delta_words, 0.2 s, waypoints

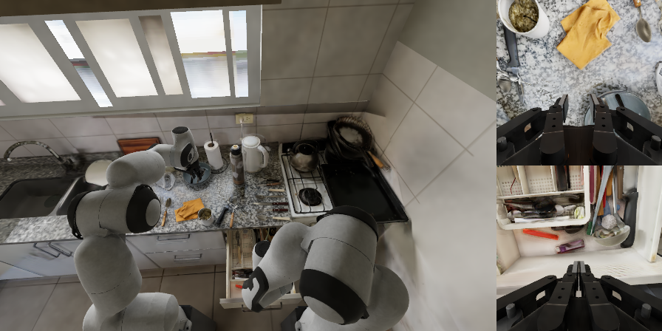R 41 1060 225, 1 99 -11, 100 -1 -3, 1. L -309 879 706, 0 100 0, -93 0 36, 29. Camera 1268, -2 75 67, 100 3 0

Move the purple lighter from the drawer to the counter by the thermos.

R left 9 down 47 near 5 tipnear 1 ccw 4 tipleft 1 close 1 L right 1 up 1 away 2 tipaway 0 close 1
